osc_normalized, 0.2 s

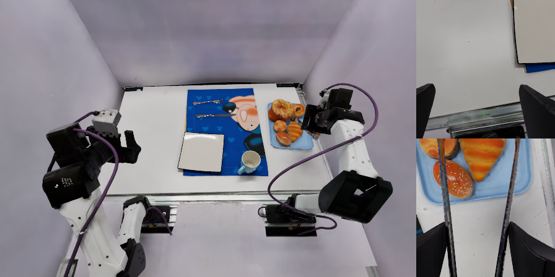R 322 -400 196, 57 -13 -81, -25 -97 -1, 58. L 166 305 335, 80 -13 -58, -16 -99 1, 81. Camera -122 23 863, 51 2 -86, 0 -100 -2

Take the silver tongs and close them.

[-0.020, -0.009, -0.090, 0.027, 0.085, -0.002, -0.35, -0.001, -0.002, 0.000, 0.000, 0.000, 0.000, -0.91]
